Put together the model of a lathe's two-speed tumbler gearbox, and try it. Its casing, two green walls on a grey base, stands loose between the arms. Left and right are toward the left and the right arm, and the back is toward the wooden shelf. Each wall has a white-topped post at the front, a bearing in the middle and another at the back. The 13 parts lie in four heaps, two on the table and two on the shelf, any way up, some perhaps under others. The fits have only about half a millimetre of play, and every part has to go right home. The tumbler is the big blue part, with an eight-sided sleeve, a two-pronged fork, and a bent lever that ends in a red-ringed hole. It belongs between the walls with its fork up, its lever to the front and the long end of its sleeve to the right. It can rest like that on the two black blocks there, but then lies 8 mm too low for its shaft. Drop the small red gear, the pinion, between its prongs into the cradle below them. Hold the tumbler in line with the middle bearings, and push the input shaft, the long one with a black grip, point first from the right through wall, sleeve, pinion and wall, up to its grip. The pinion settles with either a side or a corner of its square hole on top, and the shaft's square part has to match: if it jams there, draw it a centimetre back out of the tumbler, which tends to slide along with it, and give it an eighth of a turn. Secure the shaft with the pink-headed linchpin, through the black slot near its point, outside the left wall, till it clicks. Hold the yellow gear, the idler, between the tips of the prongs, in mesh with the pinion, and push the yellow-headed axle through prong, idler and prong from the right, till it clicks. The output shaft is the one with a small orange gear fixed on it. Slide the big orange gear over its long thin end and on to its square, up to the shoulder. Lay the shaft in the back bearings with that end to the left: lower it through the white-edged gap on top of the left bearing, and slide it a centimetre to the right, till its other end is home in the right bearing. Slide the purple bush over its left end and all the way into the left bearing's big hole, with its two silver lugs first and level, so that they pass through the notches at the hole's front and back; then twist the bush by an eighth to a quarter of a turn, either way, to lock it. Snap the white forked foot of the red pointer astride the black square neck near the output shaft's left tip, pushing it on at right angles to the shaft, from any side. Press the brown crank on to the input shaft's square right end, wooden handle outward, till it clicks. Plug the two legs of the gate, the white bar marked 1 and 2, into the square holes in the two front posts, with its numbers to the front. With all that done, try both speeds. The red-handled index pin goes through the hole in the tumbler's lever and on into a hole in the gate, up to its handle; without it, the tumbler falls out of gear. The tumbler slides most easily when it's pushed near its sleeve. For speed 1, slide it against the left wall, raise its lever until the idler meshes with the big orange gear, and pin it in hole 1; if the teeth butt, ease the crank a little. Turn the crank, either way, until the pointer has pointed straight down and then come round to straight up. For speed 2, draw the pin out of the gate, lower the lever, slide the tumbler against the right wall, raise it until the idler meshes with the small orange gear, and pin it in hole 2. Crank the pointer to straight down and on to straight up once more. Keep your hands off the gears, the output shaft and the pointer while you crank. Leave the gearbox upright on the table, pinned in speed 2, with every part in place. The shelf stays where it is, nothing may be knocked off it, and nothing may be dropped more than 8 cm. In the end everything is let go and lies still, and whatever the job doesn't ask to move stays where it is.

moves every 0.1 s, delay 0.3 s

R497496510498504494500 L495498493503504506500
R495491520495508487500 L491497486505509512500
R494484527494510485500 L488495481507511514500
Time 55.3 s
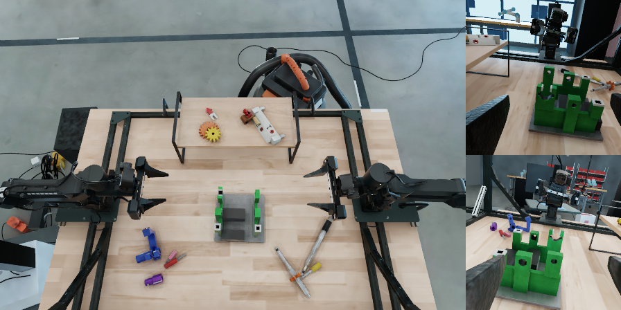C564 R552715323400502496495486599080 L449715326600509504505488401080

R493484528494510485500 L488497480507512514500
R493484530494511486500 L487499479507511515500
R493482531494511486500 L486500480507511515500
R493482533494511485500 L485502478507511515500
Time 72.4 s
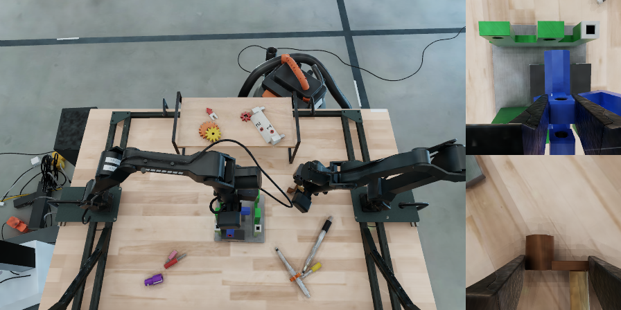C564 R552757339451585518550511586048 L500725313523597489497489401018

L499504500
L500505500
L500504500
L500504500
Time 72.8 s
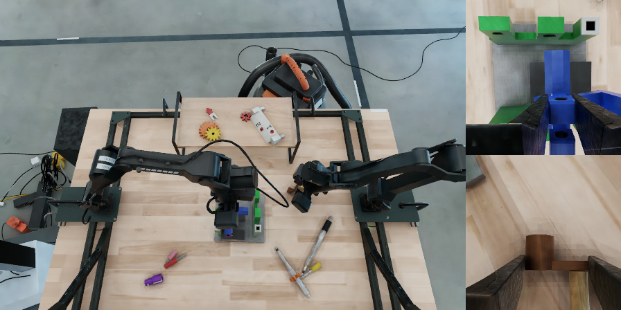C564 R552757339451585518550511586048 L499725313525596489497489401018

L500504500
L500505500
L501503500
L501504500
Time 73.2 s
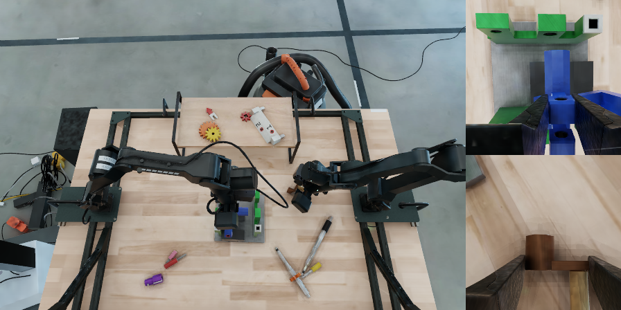C564 R552757339451585518550511586048 L499727313525596489497489401018

L500504500
L500505500
L500504500
L500504500
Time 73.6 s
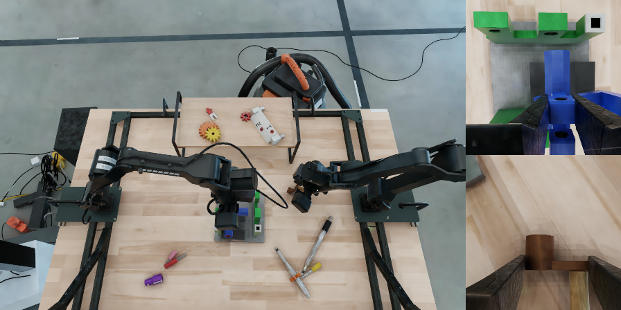C564 R552757339451585518550511586048 L499728313525596489497489401018

L500505500
L500505500
L500504500
L501504500
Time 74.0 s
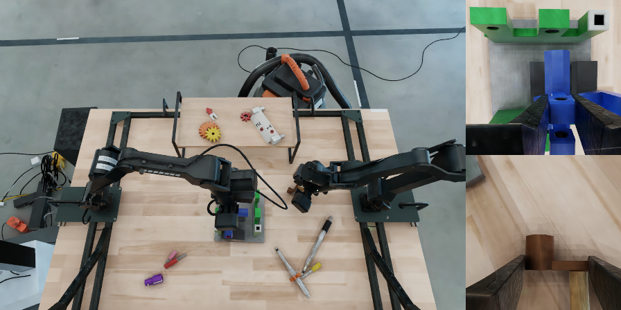C564 R552757339451585518550511586048 L499730313525596489497489401018

L500505500
L500505500
L500505500
L500504500
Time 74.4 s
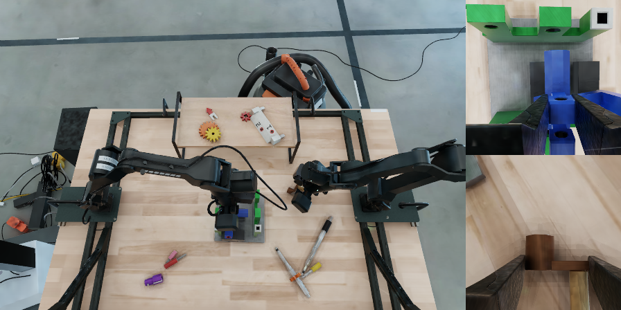C564 R552757339451585518550511586048 L499732313525596489497489401018

L500505500
L500506500
L501504500
L500505500
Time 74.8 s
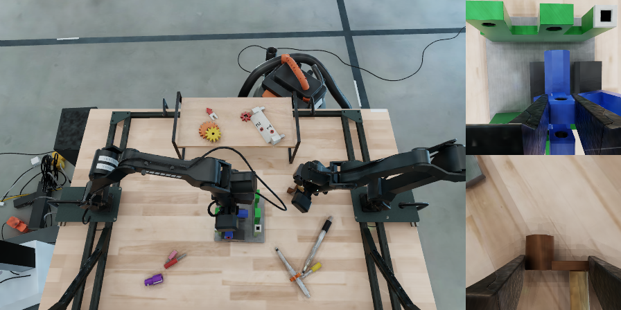C564 R552757339451585518550511586048 L499733313525596489497489401018

L500505500
L500505500
L501504500
L500503501
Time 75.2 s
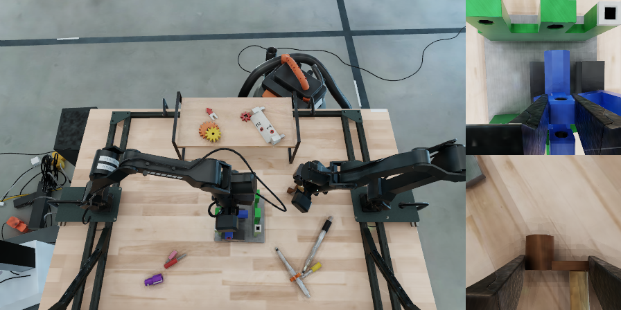C564 R552757339451585518550511586048 L499736313525596489497489401018

L500502501
L500500500
hold
hold
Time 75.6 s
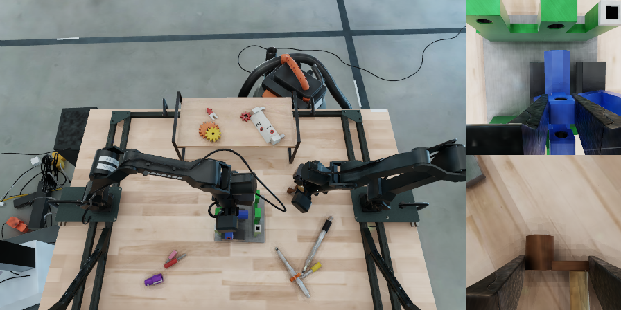C564 R552757339451585518550511586048 L499736313525596488497489401018

hold
hold
R501501500500500500514 L500500500500500500514
R500500500500500501514 L500501500500500500513
